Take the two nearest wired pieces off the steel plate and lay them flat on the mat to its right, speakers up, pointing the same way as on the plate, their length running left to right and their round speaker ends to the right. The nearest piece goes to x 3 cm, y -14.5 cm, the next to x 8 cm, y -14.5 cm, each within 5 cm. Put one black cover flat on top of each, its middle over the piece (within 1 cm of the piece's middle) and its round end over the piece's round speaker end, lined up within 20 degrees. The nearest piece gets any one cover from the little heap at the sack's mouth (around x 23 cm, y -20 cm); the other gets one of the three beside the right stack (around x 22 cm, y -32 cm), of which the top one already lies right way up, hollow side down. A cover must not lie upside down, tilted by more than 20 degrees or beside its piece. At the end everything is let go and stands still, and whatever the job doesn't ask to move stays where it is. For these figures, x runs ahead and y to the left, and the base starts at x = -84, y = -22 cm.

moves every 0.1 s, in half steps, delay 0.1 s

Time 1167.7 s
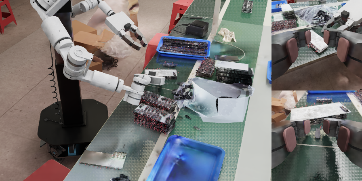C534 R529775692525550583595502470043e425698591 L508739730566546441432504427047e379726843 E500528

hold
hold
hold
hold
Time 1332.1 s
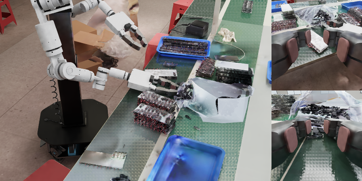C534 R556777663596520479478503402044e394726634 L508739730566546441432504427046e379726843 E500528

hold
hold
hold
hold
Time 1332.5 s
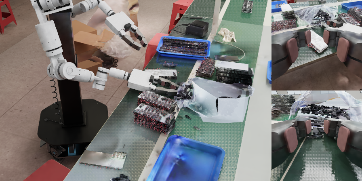C534 R556777663596520479478503402044e394726634 L508739730566546441432504427045e379726843 E500528

hold
hold
hold
hold
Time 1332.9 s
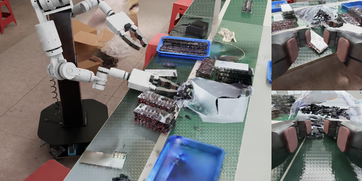C534 R556777663596520479478503402044e394726634 L508739730566546441432504427047e379726843 E500528

hold
hold
hold
hold
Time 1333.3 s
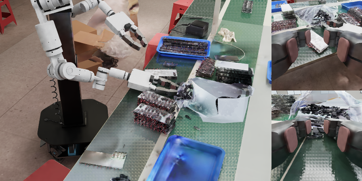C534 R556777663596520479478503402044e394726634 L508739730566546441432504427047e379726843 E500528

hold
hold
hold
hold
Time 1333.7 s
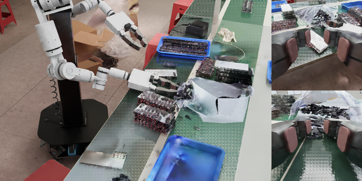C534 R556777663596520479478503402044e394726634 L508739730566546441432504427048e379726843 E500528

hold
hold
hold
hold
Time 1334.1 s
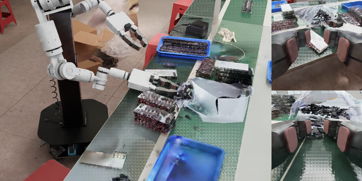C534 R556777663596520479478503402044e394726634 L508739730566546441432504427048e379726843 E500528

hold
hold
hold
hold
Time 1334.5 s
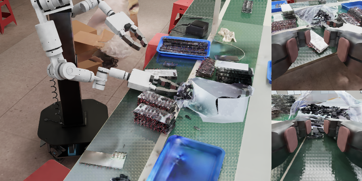C534 R556777663596520479478503402044e394726634 L508739730566546441432504427048e379726843 E500528

hold
hold
hold
hold
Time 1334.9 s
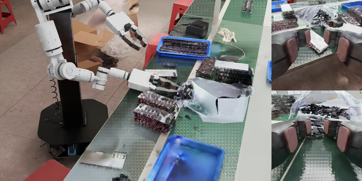C534 R556777663596520479478503402044e394726634 L508739730566546441432504427047e379726843 E500528

hold
hold
hold
hold
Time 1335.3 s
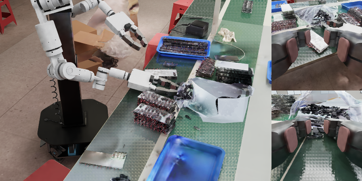C534 R556777663596520479478503402044e394726634 L508739730566546441432504427047e379726843 E500528

hold
hold
hold
hold
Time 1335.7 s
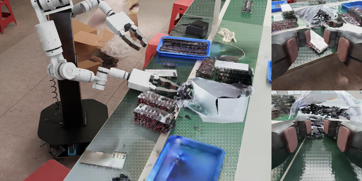C534 R556777663596520479478503402044e394726634 L508739730566546441432504427047e379726843 E500528

hold
hold
hold
hold
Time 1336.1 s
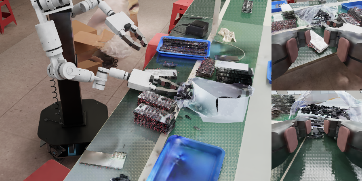C534 R556777663596520479478503402044e394726634 L508739730566546441432504427047e379726843 E500528

hold
hold
hold
hold
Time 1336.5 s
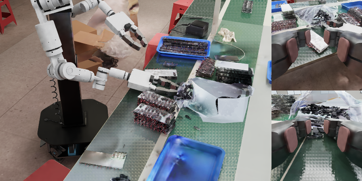C534 R556777663596520479478503402044e394726634 L508739730566546441432504427046e379726843 E500528

hold
hold
hold
hold
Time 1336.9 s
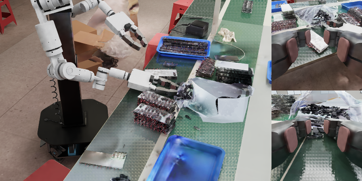C534 R556777663596520479478503402044e394726634 L508739730566546441432504427046e379726843 E500528

hold
hold
hold
hold
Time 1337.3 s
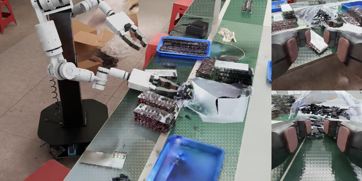C534 R556777663596520479478503402044e394726634 L508739730566546441432504427046e379726843 E500528

hold
hold
hold
hold
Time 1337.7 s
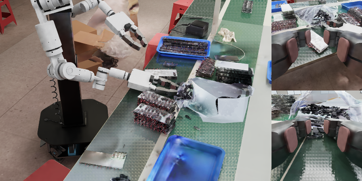C534 R556777663596520479478503402044e394726634 L508739730566546441432504427045e379726843 E500528

hold
hold
hold
hold
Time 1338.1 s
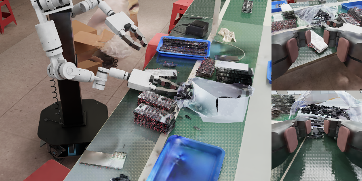C534 R556777663596520479478503402044e394726634 L508739730566546441432504427045e379726843 E500528

hold
hold
hold
hold
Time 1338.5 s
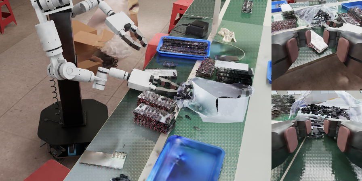C534 R556777663596520479478503402044e394726634 L508739730566546441432504427045e379726843 E500528

hold
hold
hold
hold
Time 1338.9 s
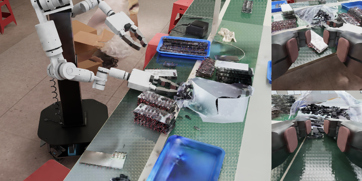C534 R556777663596520479478503402044e394726634 L508739730566546441432504427045e379726843 E500528

hold
hold
hold
hold
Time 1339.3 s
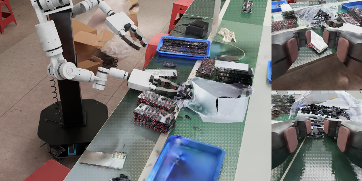C534 R556777663596520479478503402044e394726634 L508739730566546441432504427045e379726843 E500528

hold
hold
hold
hold
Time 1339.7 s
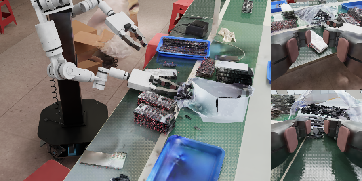C534 R556777663596520479478503402044e394726634 L508739730566546441432504427046e379726843 E500528

hold
hold
hold
hold
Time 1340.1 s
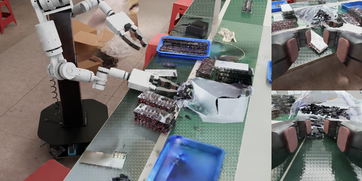C534 R556777663596520479478503402044e394726634 L508739730566546441432504427046e379726843 E500528

hold
hold
hold
hold
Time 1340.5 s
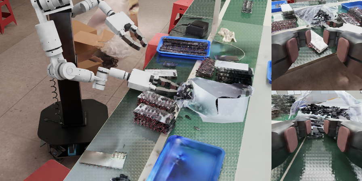C534 R556777663596520479478503402044e394726634 L508739730566546441432504427046e379726843 E500528

hold
hold
hold
hold
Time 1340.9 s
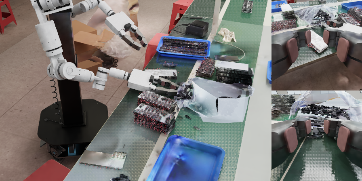C534 R556777663596520479478503402044e394726634 L508739730566546441432504427046e379726843 E500528

hold
hold
hold
hold
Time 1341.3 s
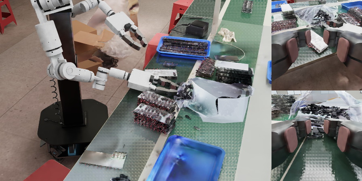C534 R556777663596520479478503402044e394726634 L508739730566546441432504427047e379726843 E500528

hold
hold
hold
hold
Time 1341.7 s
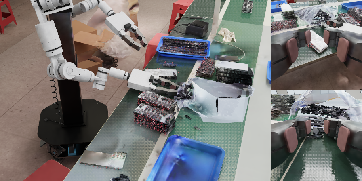C534 R556777663596520479478503402044e394726634 L508739730566546441432504427047e379726843 E500528

hold
hold
hold
hold
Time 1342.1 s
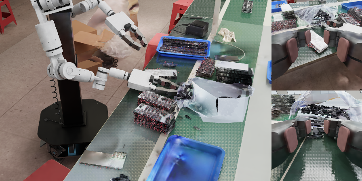C534 R556777663596520479478503402044e394726634 L508739730566546441432504427046e379726843 E500528

hold
hold
hold
hold
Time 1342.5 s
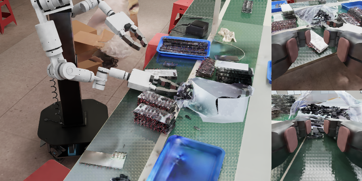C534 R556777663596520479478503402044e394726634 L508739730566546441432504427047e379726843 E500528

hold
hold
hold
hold
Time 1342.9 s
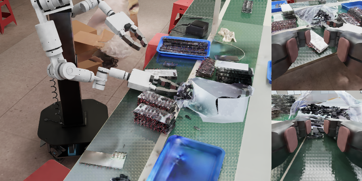C534 R556777663596520479478503402044e394726634 L508739730566546441432504427048e379726843 E500528

hold
hold
hold
hold
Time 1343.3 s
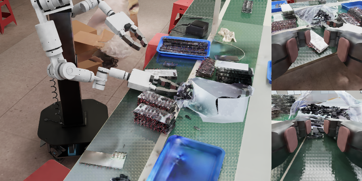C534 R556777663596520479478503402044e394726634 L508739730566546441432504427048e379726843 E500528

hold
hold
hold
hold
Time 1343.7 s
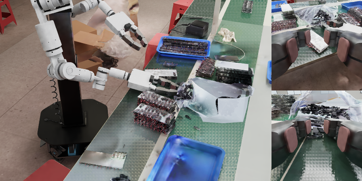C534 R556777663596520479478503402044e394726634 L508739730566546441432504427048e379726843 E500528

hold
hold
hold
hold
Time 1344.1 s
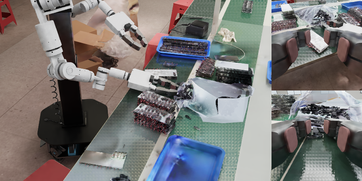C534 R556777663596520479478503402044e394726634 L508739730566546441432504427047e379726843 E500528

hold
hold
hold
hold
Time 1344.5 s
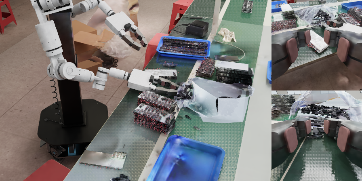C534 R556777663596520479478503402045e394726634 L508739730566546441432504427048e379726843 E500528

hold
hold
hold
hold
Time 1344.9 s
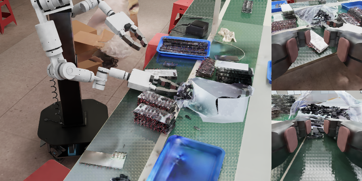C534 R556777663596520479478503402045e394726634 L508739730566546441432504427048e379726843 E500528

hold
hold
hold
hold
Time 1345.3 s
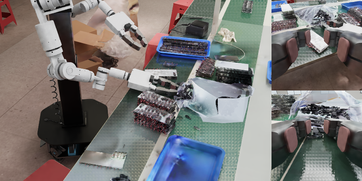C534 R556777663596520479478503402045e394726634 L508739730566546441432504427046e379726843 E500528

hold
hold
hold
hold
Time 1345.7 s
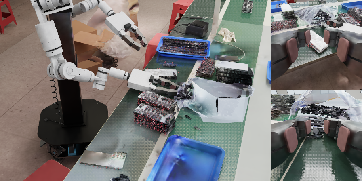C534 R556777663596520479478503402045e394726634 L508739730566546441432504427046e379726843 E500528

hold
hold
hold
hold
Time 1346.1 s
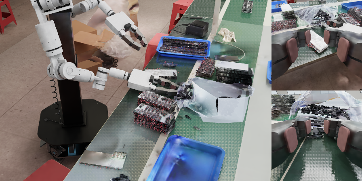C534 R556777663596520479478503402045e394726634 L508739730566546441432504427046e379726843 E500528

hold
hold
hold
hold
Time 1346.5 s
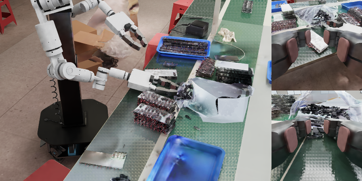C534 R556777663596520479478503402045e394726634 L508739730566546441432504427046e379726843 E500528

hold
hold
hold
hold
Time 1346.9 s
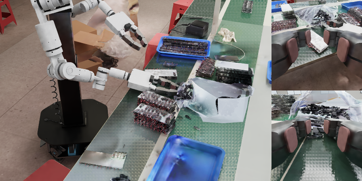C534 R556777663596520479478503402045e394726634 L508739730566546441432504427045e379726843 E500528

hold
hold
hold
hold
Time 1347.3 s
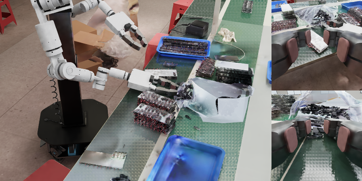C534 R556777663596520479478503402045e394726634 L508739730566546441432504427045e379726843 E500528

hold
hold
hold
hold
